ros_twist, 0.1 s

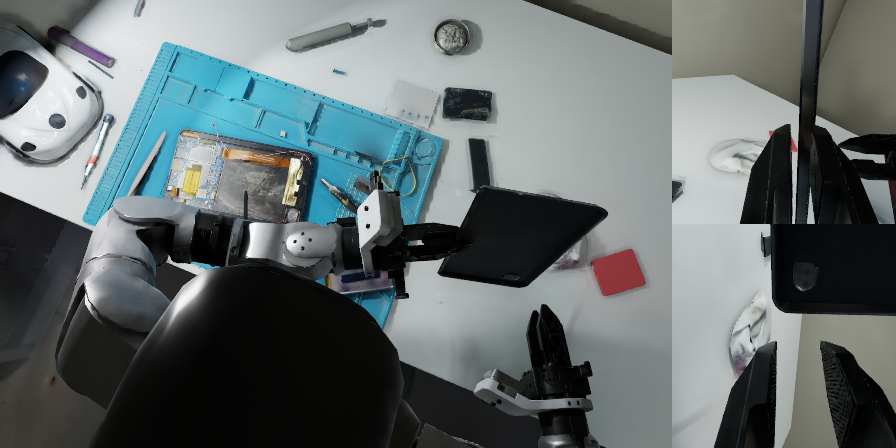R 174 -241 94, 87 38 -30, 29 8 95, 23. L 213 -108 159, 44 -89 10, -86 -39 32, 7. Camera 94 -8 709, 15 6 -99, 38 -92 0

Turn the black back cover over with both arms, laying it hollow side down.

right_twist: {linear: {x: 0.009, y: -0.085, z: 0.019}, angular: {x: 0.07, y: -0.02, z: 0.00}}
right_gripper: {position: 0.024}
left_twist: {linear: {x: 0.000, y: 0.000, z: 0.000}, angular: {x: 0.00, y: 0.00, z: 0.00}}
left_gripper: {position: 0.000}
